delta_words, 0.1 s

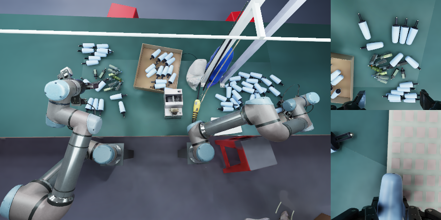R 984 1246 344, 0 100 0, 43 0 -90, 38. L -387 889 376, -2 88 47, -100 -1 -3, 87. Camera 1297, 6 96 26, 100 -6 0

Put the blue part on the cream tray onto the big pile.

R left 14 up 2 away 19 ccw 5 close 38
